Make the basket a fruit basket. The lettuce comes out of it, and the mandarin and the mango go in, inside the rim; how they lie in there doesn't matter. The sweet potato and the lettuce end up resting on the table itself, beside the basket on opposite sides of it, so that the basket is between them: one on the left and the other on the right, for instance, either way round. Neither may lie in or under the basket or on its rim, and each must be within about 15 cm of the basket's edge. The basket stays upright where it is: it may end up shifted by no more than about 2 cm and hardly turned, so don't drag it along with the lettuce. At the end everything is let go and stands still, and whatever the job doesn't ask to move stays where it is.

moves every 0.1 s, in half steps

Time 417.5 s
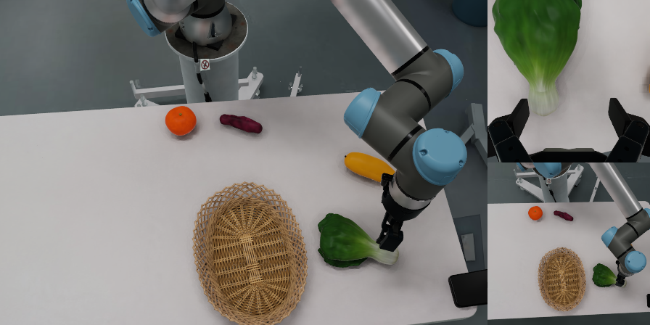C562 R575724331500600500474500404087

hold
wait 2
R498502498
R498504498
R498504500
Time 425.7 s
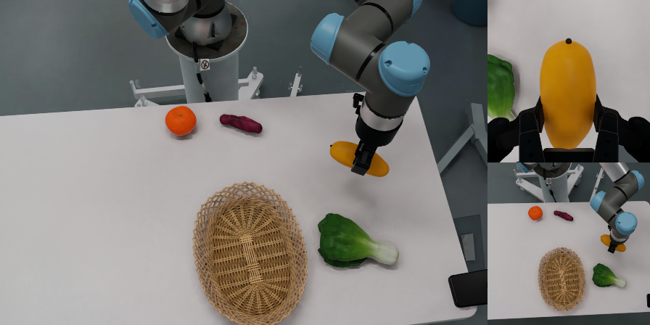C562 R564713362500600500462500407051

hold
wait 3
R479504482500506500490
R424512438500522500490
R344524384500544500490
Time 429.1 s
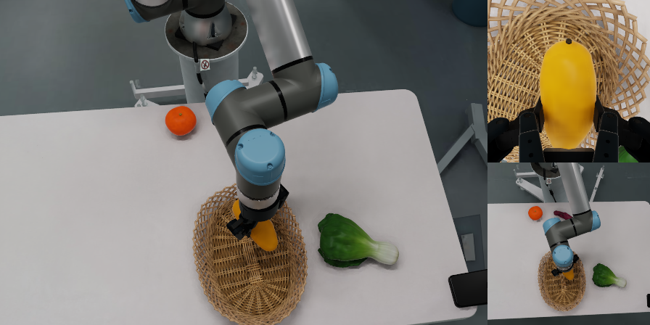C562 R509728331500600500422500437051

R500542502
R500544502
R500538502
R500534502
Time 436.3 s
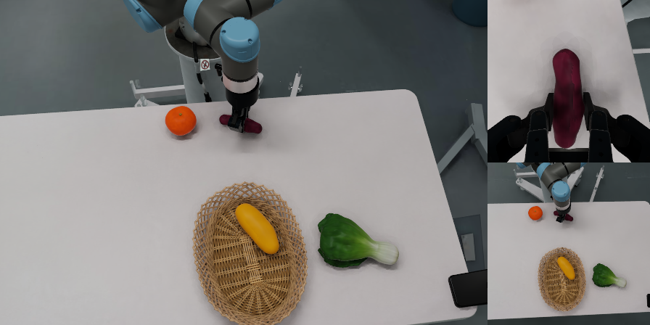C562 R501741403500600500469500405035

R493430487
R490400475
R481392458
R474392448
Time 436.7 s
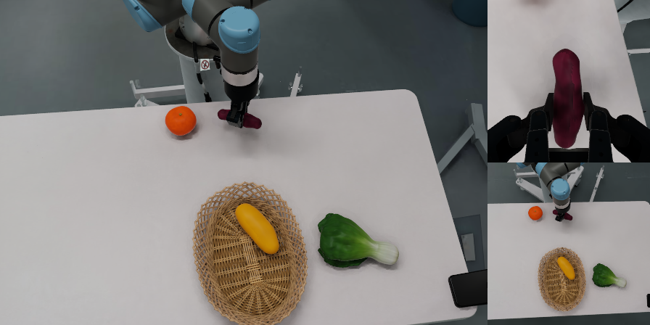C562 R500731400500600500469500405035

R467404435
R461414427
R468438441
R477458458
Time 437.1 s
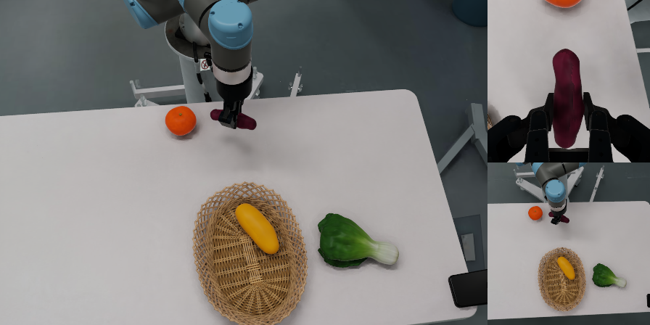C562 R497722393500600500469500405035

R486476475
R491488487
R494494494
R496496496
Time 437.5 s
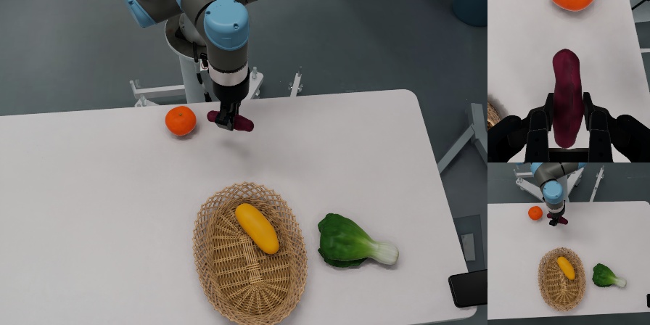C562 R495719390500600500469500405035

hold
hold
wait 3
R501500490500502500490
R499494460500506500490
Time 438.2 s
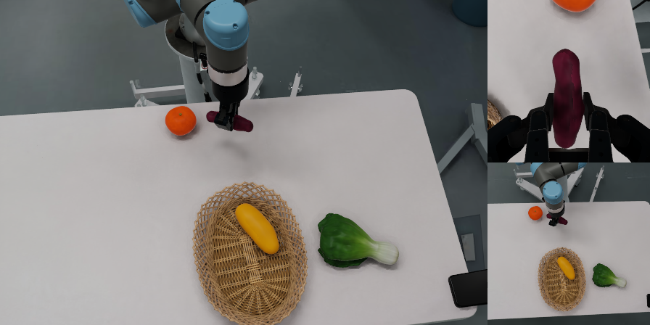C562 R495718390499600500469500405035

R493486413500514500490
R481480358500522498490
R463482305500532500490
R438490261500538500490
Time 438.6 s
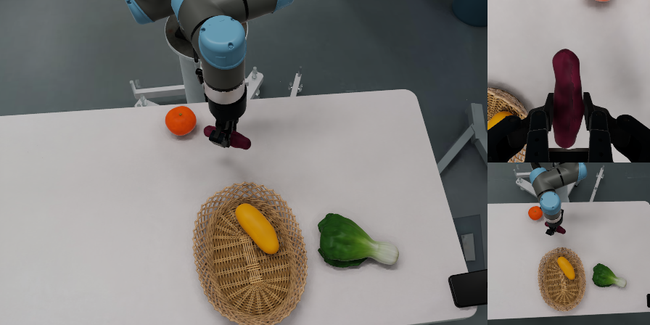C562 R494717378500600500463500407035

R444496305500532500490
R418510285500534500490
R391526275500536500490
R407526321500530500490
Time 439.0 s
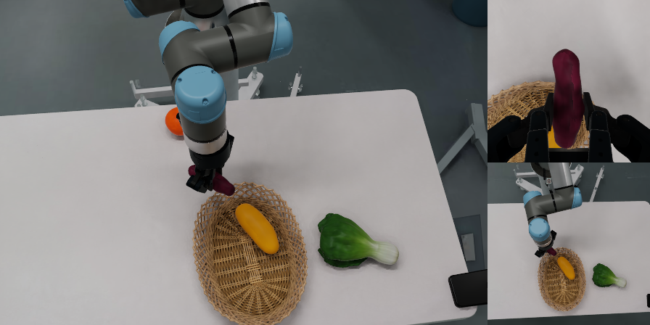C562 R486716352500600500450500414035

R382540311500532500490
R364554315500532500490
R349562320500534500490
R352566340500532500490
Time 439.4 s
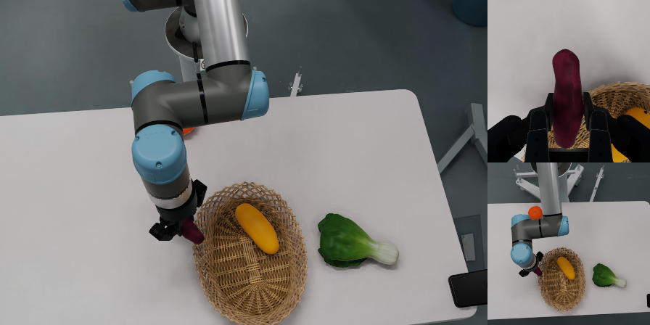C562 R469722326500600500437500422035

R377556378500524500490
R416540421500516500490
R449524454500510500490
R474514478
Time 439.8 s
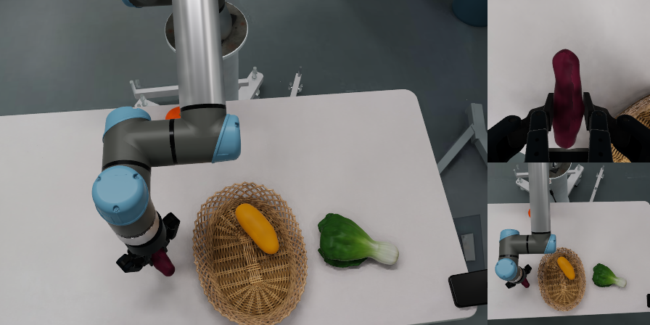C562 R457727314499600500431499428035

R487508489
R494504496
R498502498
hold
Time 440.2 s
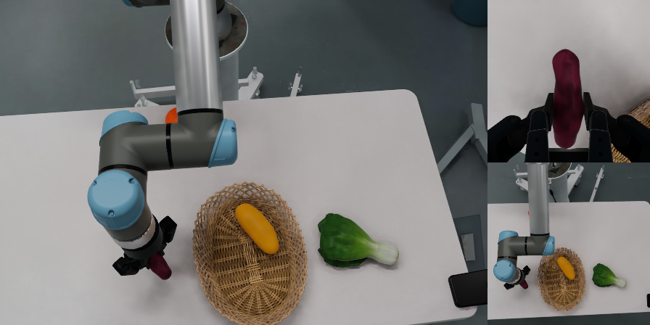C562 R456728313499600500430500429035

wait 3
R500512500
R500524500
R500528500
R500536502
R500540502
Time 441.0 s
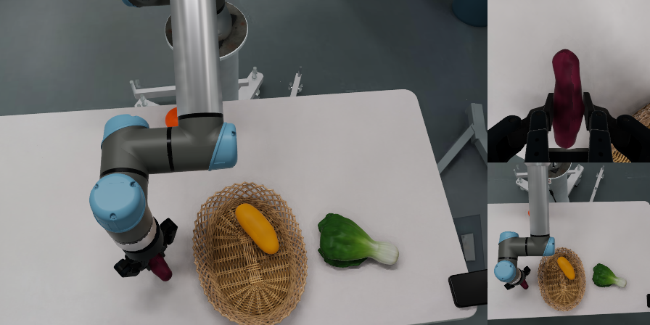C562 R456731313499600500430500429035

R500536502
R500540500
R500542500
R500538500
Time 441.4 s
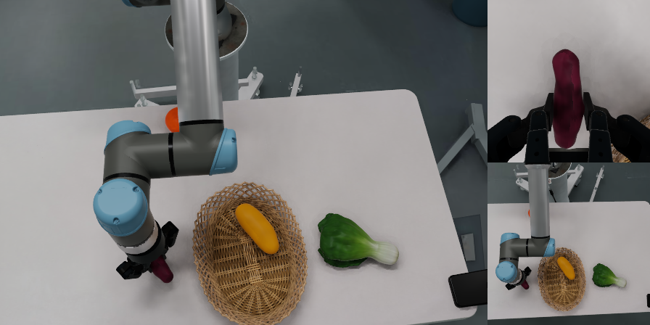C562 R456736313499600500430500429035

R500534500
R500528500
R500522502
R500518502
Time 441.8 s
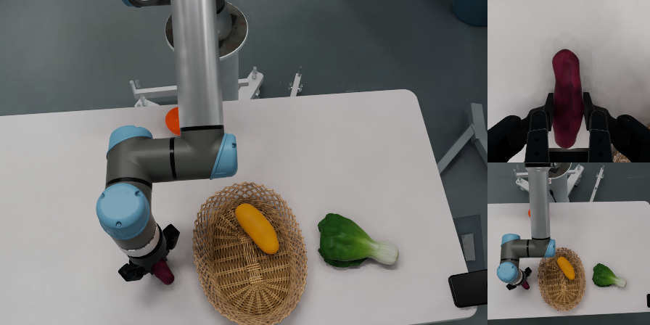C562 R456739313499600500430500429035

R500512502
R500510500
R500506500500500500540
R500504500500500500540
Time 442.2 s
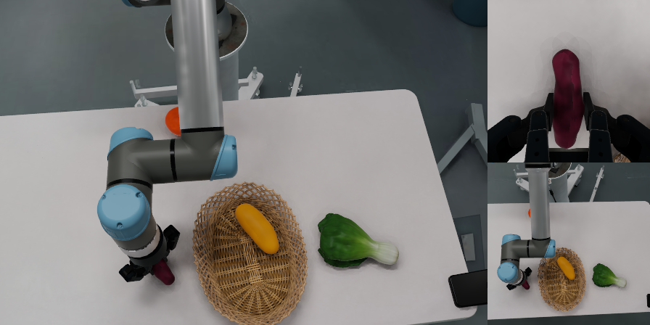C562 R456740313499600500430500429035

R500502500500500500540
R500500500500500500540
R500478504500500500540
R500458506500500500528
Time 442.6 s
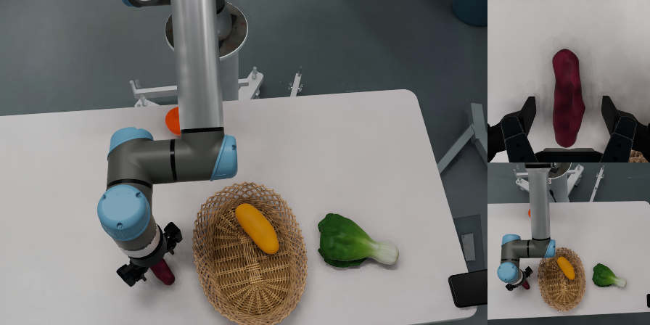C562 R456741313499600500430500429075

R502426530500500500513
R504400550500500500512
R506406559500500500505
R507424561
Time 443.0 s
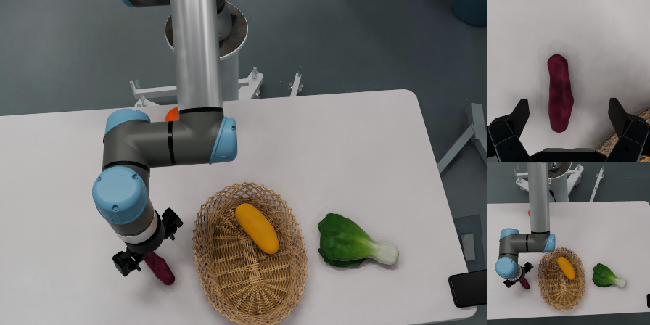C562 R456731318499600500430500429087

R507448545
R504468528
R503482516
R503490508
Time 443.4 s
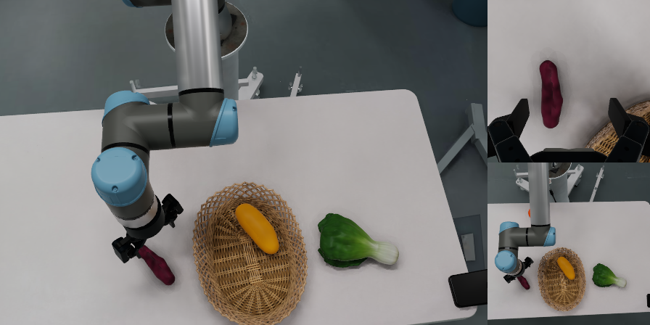C562 R456726322499600500430500429087

R504494504
R502496502
R502496500
hold
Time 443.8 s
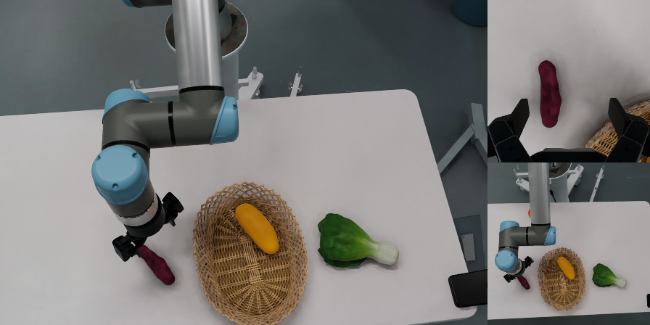C562 R457726323499600500430500429087

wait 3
R503496508
R509488535
R520478578
R530470629
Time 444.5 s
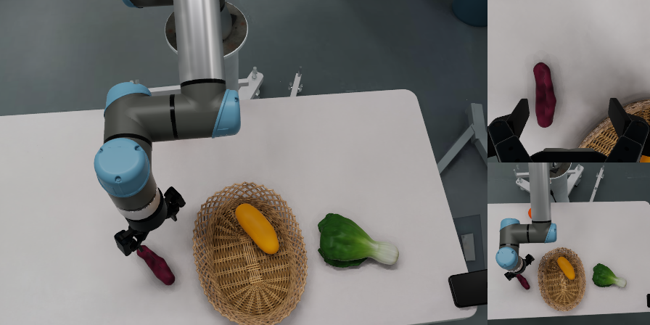C562 R458724327499600500430500429087

R536466681500498500500
R539470726
R534482761
R524492710
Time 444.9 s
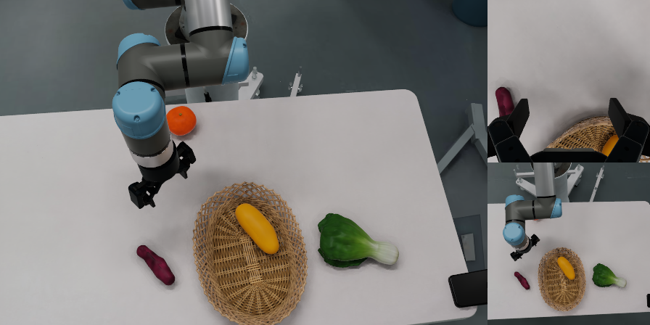C562 R462720351499600500431500428087

R517506724
R511522729500498500500
R506536741
R500546737
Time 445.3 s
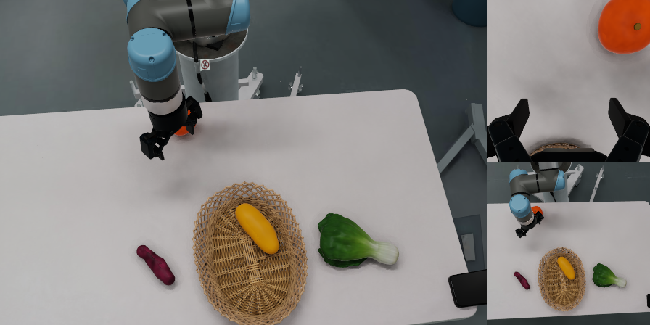C562 R464721379499600500431500428087

R494550708
R492544660
R494534604
R495522562
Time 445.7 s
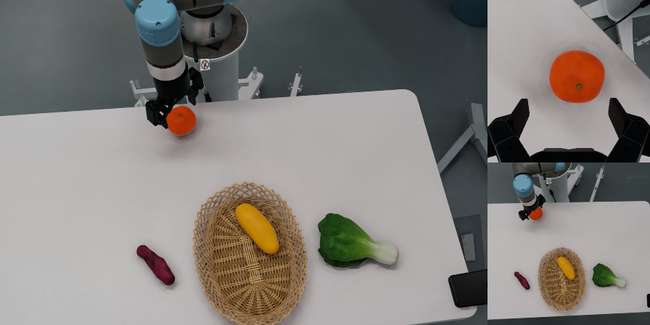C562 R464726399499600500431500427087

R498512532
R499506516
R499504508
R500502504
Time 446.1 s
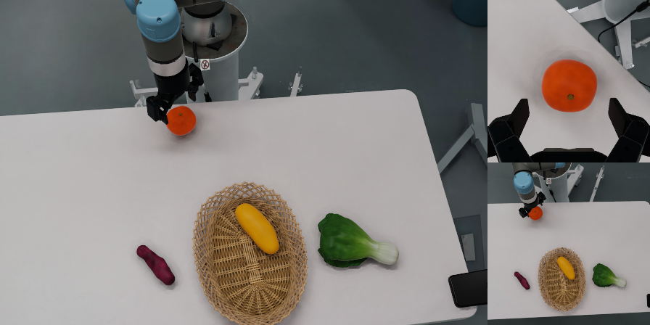C562 R463727402499600500431500427087

hold
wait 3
R500512498
R500524498
R500528498
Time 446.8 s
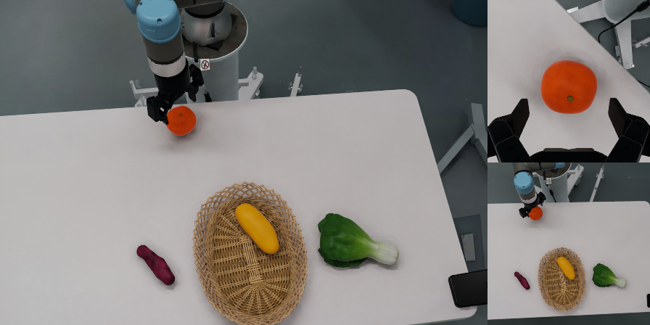C562 R464728402499600500431500427087

R500536500
R500540500
R500536500
R500540500
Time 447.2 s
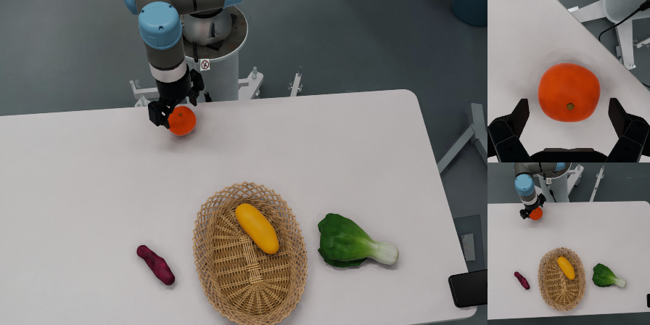C562 R464733402499600500431500427087

R500542500
R500538500
R500534500
R500530500
